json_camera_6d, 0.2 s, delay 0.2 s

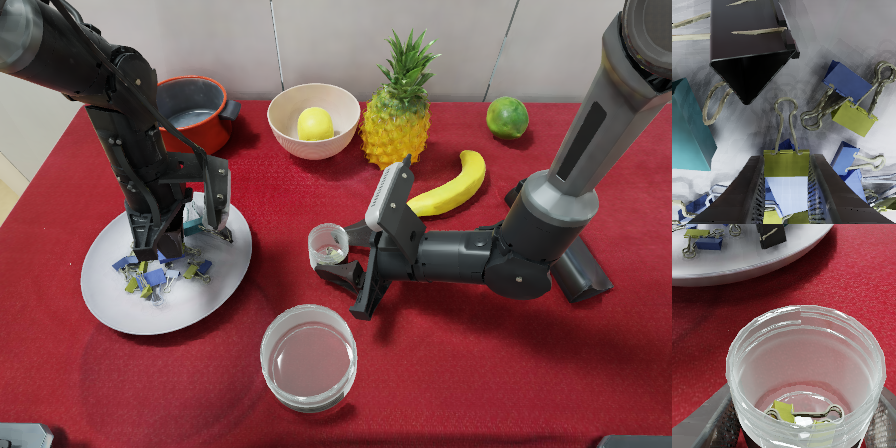R -4 39 507, -84 1 55, 35 -75 56, 51. L -213 26 504, -2 71 71, 18 70 -69, 17. Camera 458, -1 -59 -81
{"right": {"position": [-0.004, 0.039, 0.507], "rotation": [-0.416, -0.659, -0.627, 0.353, -0.752, 0.556], "gripper": 0.051}, "left": {"position": [-0.213, 0.026, 0.504], "rotation": [0.984, -0.110, 0.143, 0.179, 0.697, -0.695], "gripper": 0.017}}

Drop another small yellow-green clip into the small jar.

{"right": {"position": [-0.004, 0.039, 0.507], "rotation": [-0.417, -0.657, -0.628, 0.353, -0.754, 0.555], "gripper": 0.047}, "left": {"position": [-0.167, -0.008, 0.461], "rotation": [0.981, -0.175, 0.087, 0.187, 0.706, -0.683], "gripper": 0.012}}
